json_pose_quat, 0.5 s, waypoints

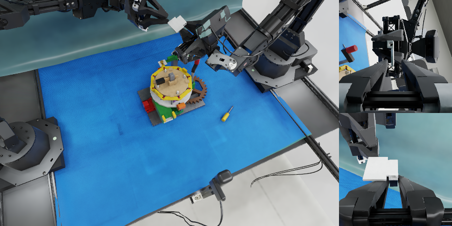R 106 -102 256, 97 24 -5, 24 -94 26, 11. L 133 -52 283, -69 -72 -5, -27 19 94, 20. Camera -331 135 646, 42 -20 -89, -39 -92 2
{"right": {"position": [0.106, -0.102, 0.256], "rotation": [0.008, 0.703, 0.179, 0.688], "gripper": 0.011}, "left": {"position": [0.133, -0.052, 0.283], "rotation": [0.674, 0.618, -0.379, -0.146], "gripper": 0.020}}

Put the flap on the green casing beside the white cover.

{"right": {"rotation": [0.005, 0.702, 0.180, 0.688], "gripper": 0.000}, "left": {"position": [0.122, -0.067, 0.276], "rotation": [0.670, 0.621, -0.377, -0.149], "gripper": 0.019}}
